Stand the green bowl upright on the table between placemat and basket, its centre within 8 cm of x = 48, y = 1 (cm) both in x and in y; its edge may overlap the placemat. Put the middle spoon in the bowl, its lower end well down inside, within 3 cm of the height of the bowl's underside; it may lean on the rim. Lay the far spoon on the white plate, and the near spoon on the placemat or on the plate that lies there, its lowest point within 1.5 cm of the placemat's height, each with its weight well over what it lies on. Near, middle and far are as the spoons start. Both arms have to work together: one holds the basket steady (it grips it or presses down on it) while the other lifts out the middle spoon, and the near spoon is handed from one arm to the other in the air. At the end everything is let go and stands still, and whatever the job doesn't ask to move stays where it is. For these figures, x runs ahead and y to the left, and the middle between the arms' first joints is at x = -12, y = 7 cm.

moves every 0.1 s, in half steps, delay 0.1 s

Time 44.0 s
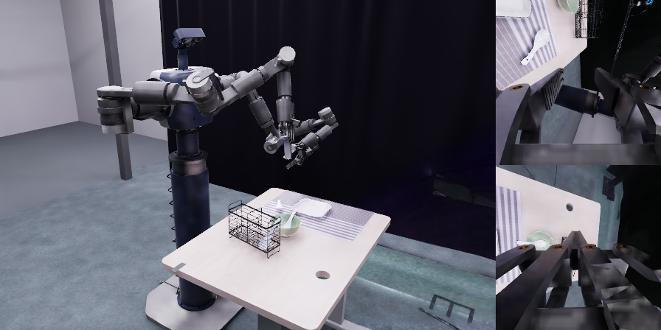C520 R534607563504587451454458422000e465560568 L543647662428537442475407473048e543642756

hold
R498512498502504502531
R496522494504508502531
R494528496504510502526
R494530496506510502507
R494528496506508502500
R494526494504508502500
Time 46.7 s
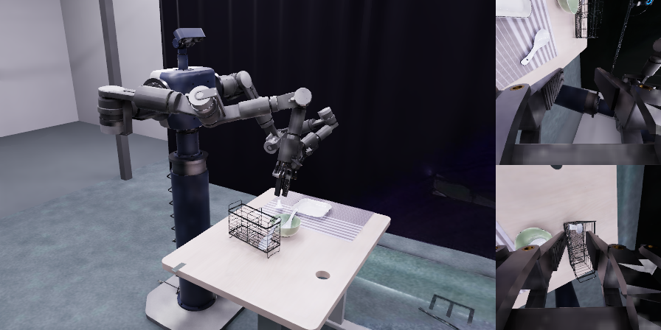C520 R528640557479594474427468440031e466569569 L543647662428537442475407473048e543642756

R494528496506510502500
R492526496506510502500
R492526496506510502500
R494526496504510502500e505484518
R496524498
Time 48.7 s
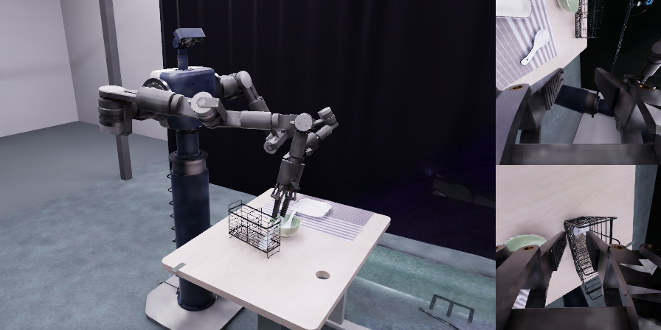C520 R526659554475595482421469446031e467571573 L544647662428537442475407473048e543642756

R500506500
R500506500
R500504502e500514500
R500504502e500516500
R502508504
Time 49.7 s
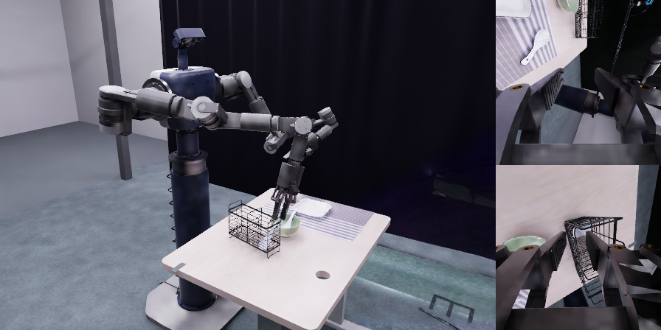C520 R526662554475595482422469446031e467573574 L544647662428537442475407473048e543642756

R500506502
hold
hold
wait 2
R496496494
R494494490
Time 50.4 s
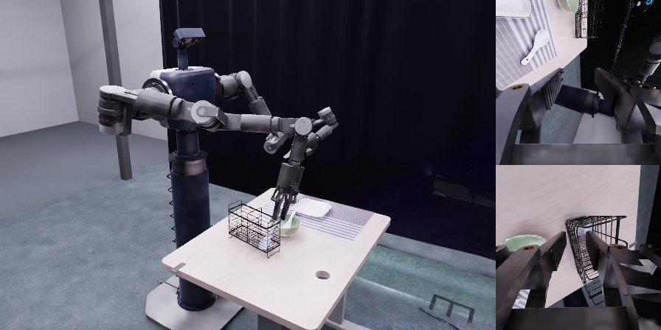C520 R526662555475595482422469446031e467575573 L544647662428537442475407473048e543642756

R489492481
R485488481
R481490477
R481488481
R489496485
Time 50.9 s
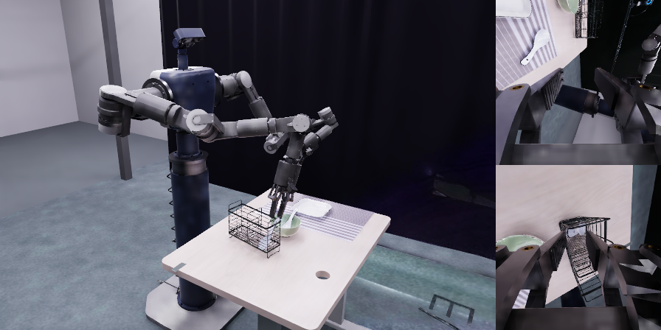C520 R523659552475595482422469446031e464582566 L544647662428537442475407473048e543642756

R494500490
R496500494
R496502494
R496500496
R498500496
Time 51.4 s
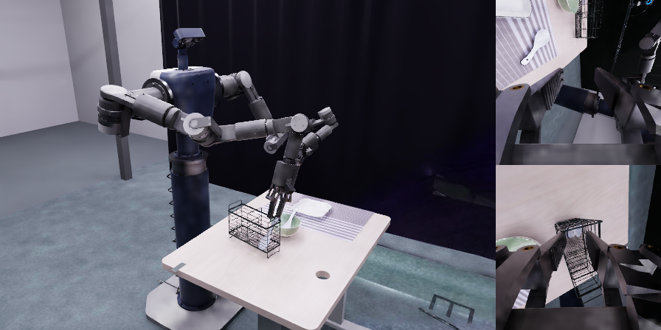C520 R521658550475595482422469446031e463585562 L544647662428537442475407473048e543642756

R498502496
R496500496
R496500496
R496500494
R496500496
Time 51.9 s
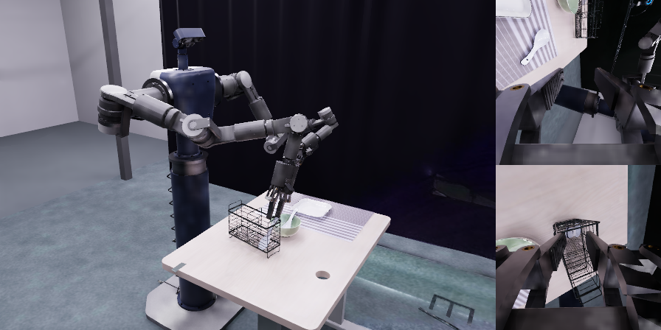C520 R521658549475595482422469446031e462586561 L544647662428537442475407473048e543642756

R498500496
R498500496
hold
hold
hold
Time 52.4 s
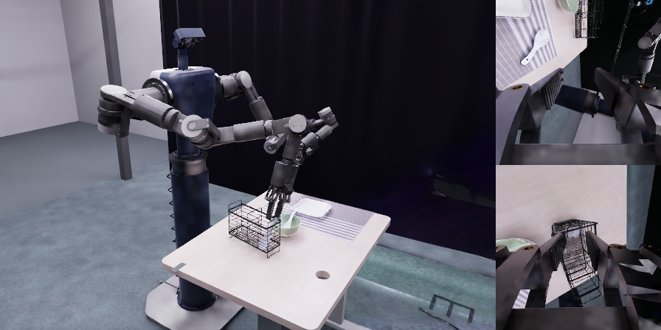C520 R520658548475595482422469446031e461587560 L544647662428537442475407473048e543642756

hold
R500504502496498500500
R502506502492498500500
R502506504490500500500
R502504502492500500500
R502504504494500500494
R502504504492500500494
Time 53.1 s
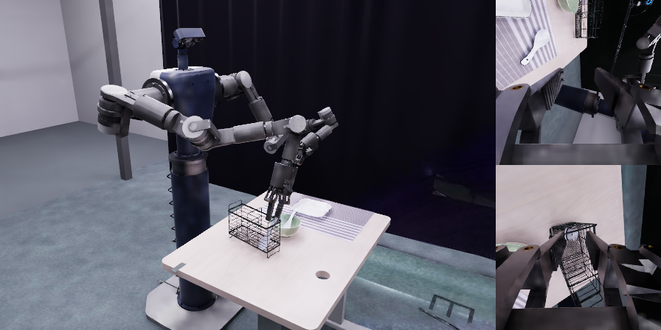C520 R520659547475594476422466448030e461588561 L544647662428537442475407473048e543642756

R504504504492500500495
R504502504494500500500
R502502504494500502500
hold
R504502504498500500493
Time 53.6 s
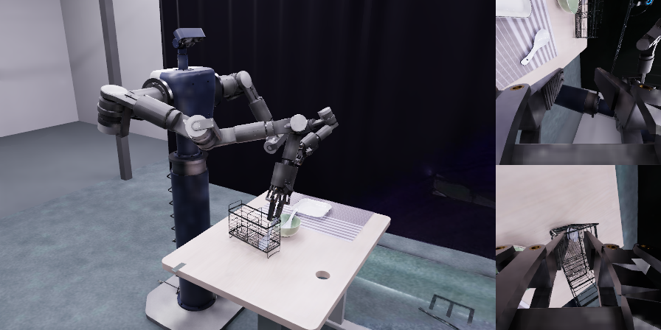C520 R521660548475592470421462451024e462588564 L544647662428537442475407473048e543642756

R504502502498500500493
R504504504
R502502502
R502502502500500500495
R504504502502500500495
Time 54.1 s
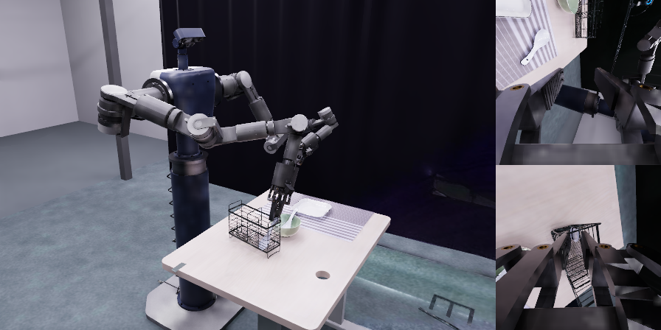C520 R521660549475592469421462451016e463587566 L544647662428537442475407473048e543642756

R502502502
R500500502500500500490
R500502500500500500491
R500502500500500500494
R500500500500500500494
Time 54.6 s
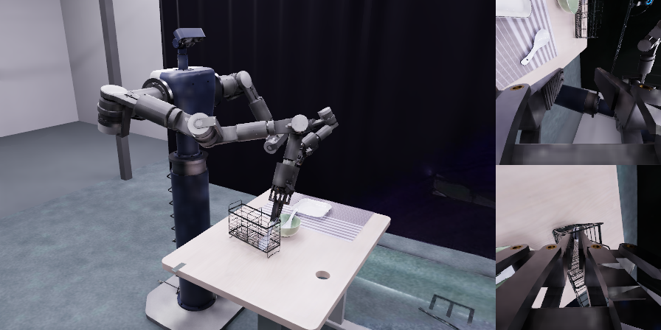C520 R522660549475592469422462451007e463587567 L544647662428537442475407473048e543642756

R500500500500500500494
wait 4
R496498506
R494496510
R491496512
R491496512
R496488510
R498480508
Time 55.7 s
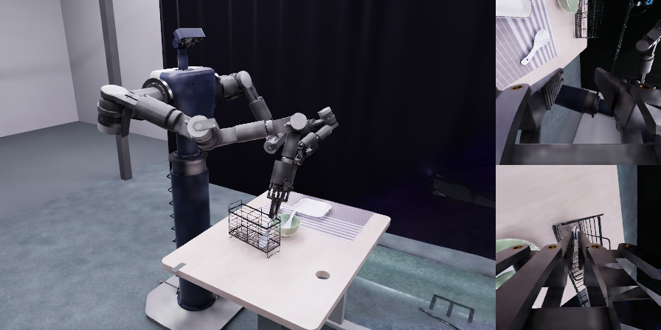C520 R520659552475592469422462451006e463589566 L544647662428537442475407473048e543642756

R500456506
R504436506
R508412506
R508398506
R510390506
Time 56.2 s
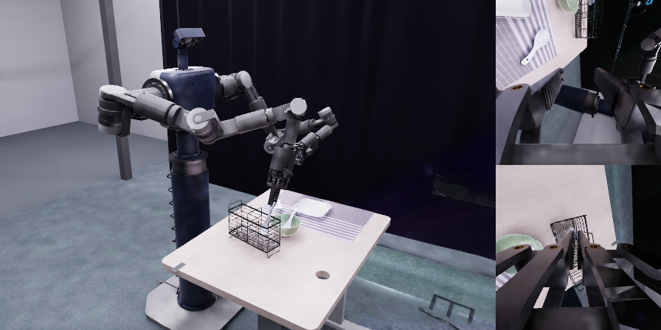C520 R520644553474592469422461451004e464582566 L544647662428537442475407473048e543642756

R510388508
R521416515492484496497
R533444522484470493497
R533456526480466495497
R533458526480464495497e501482512
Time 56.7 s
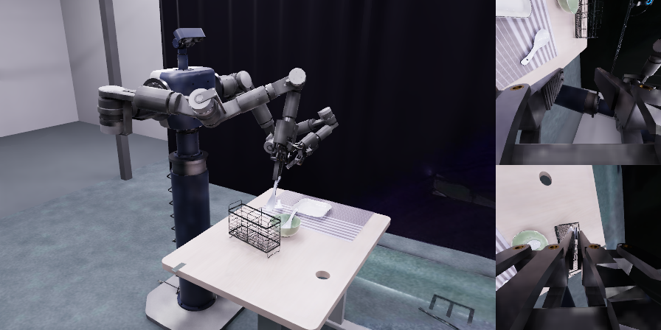C520 R524623557481590460428460443004e466569570 L544647662428537442475407473048e543642756

R535458526482464495497e500482508
R533454522482466495497
R533456526482466493497
R533456526482466493497
R519474513490480498497
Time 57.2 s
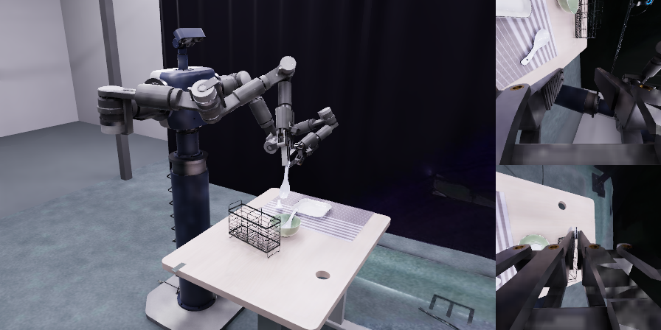C520 R533612563501582443447452430004e467566572 L544647662428537442475407473048e543642756

R506492504
hold
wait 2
R508504494496498498497e500506498
R529516477486490493497e498520492
R554532462476480491497e497538484
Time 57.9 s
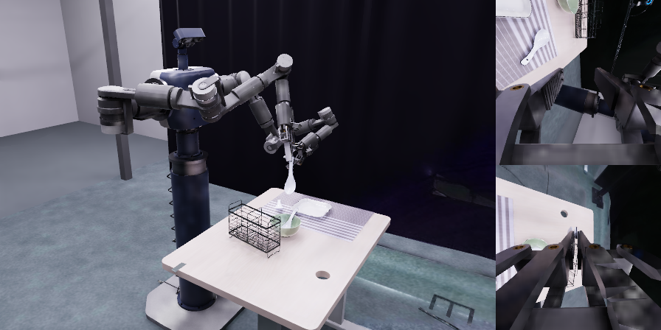C520 R537610564508578439452449429004e466567572 L544647662428537442475407473048e543642756

R576546455466468490497e493554480
R592554462458456490497e487570475
R601562485452444492497e483582471
R603574521448432494497e475590471
R593586570448424498497e471592473
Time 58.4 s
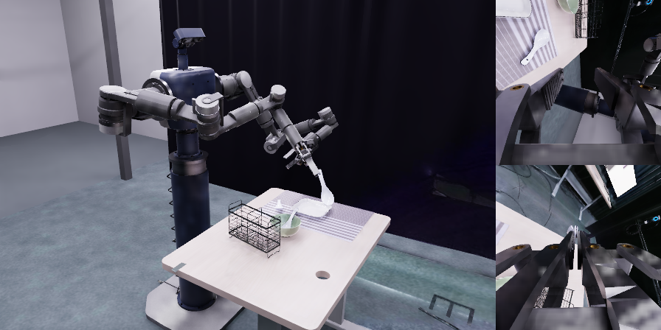C520 R562621558545549425474427436004e464583568 L544647662428537442475407473048e543642756

R571604621448418502497e467592476
R538626672452412506497e461592478
R495640702457412510497e459586480
R456646714465416510497e459576484
R423642707473424511497e460566488
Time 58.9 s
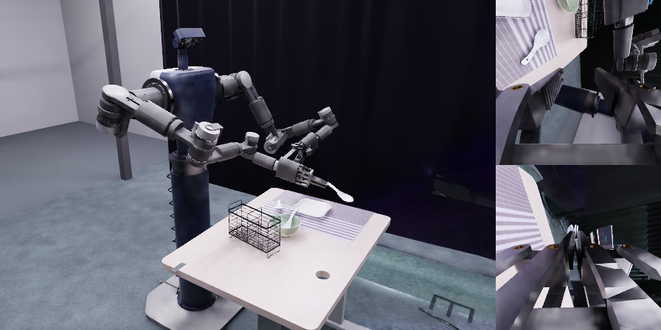C520 R574649599591523467514405471004e455605562 L544647662428537442475407473048e543642756

R408620678480436509497e466554490
R414592634486454507497e474540495
R440556577492474506497e484524499
R475524529498490504497e492510498
R496504504
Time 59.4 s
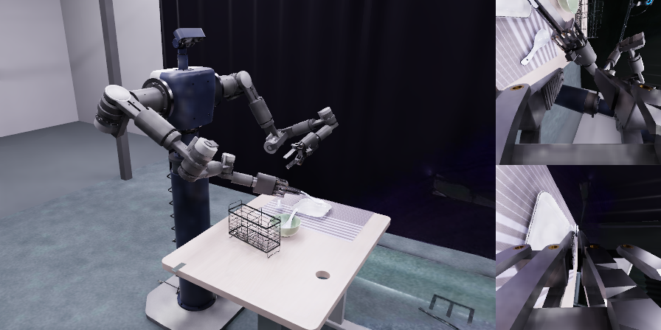C520 R556672635596527506527404495004e448616560 L544647662428537442475407473048e543642756

hold
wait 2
R500512500
R500524500
R498530500
R498526500e478534505
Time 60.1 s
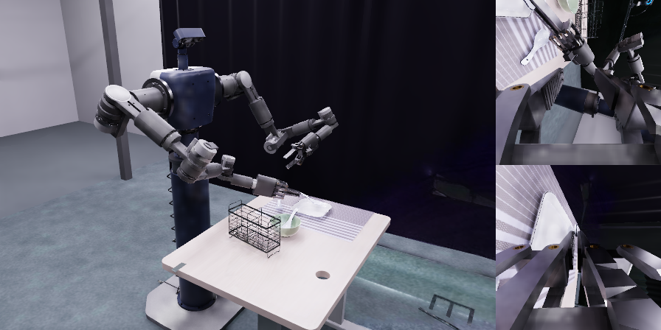C520 R556675635596527506527404496004e447618560 L544647662428537442475407473048e543642756

R500518502e476534503
R498514500
R498508498500500500517
R500502498500500498517
R500500500500500500515
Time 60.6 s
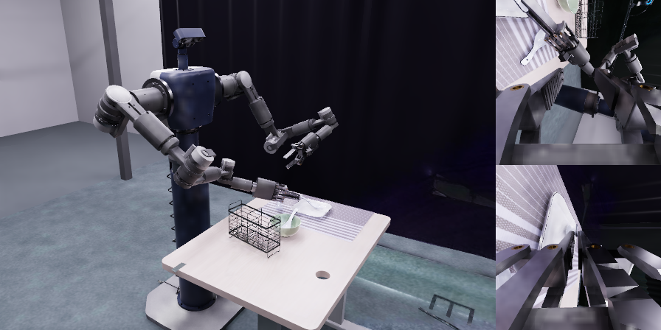C520 R556678636596527507527404496005e444623561 L544647662428537442475407473048e543642756

hold
hold
hold
hold
R488502499
R476504499
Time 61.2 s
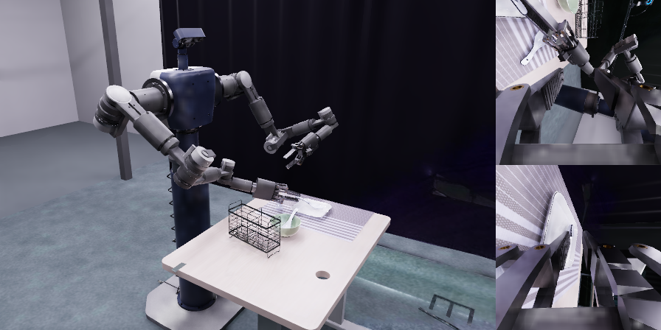C520 R556678635596527507527404496019e443623561 L544647662428537442475407473048e543642756

R472508497
R472508497e474524489
R480506499e474524493
R482468497502500500540
R482424497500500500540
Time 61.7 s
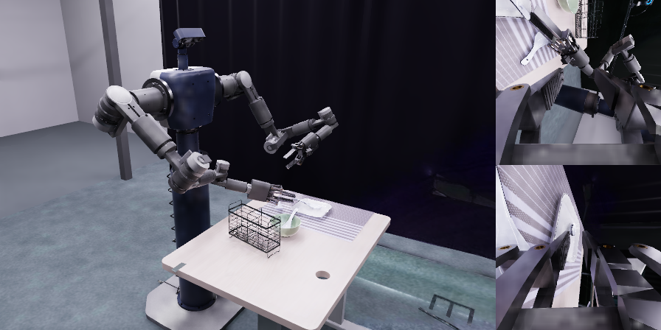C520 R550678635596527507527404496025e440626558 L544647662428537442475407473048e543642756

R484404495500500500540
R484404499502500498525
R484404499500500498514
R484406499500498498506
R492442500
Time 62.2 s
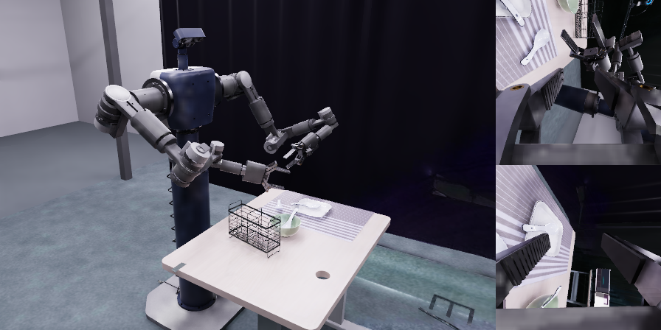C520 R544655635596527507527404496074e443617552 L544647662428537442475407473048e543642756

R500482498
hold
hold
hold
hold
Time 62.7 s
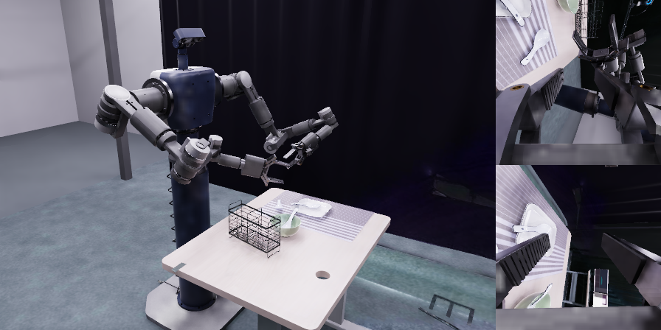C520 R544650635596526508526404495074e444614550 L544647662428537442475407473048e543642756

hold
hold
hold
hold
hold
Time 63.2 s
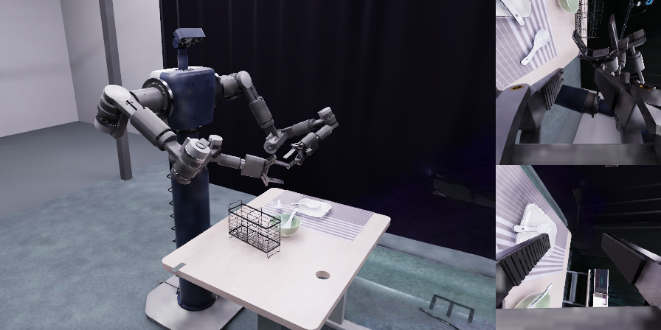C520 R544650635596526508526404495074e444614550 L544647662428537442475407473048e543642756

hold
hold
hold
hold
hold
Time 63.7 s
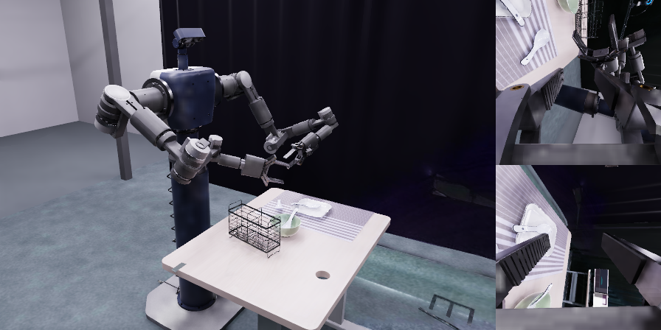C520 R544650635596526508526404495074e444614550 L544647662428537442475407473048e543642756

done
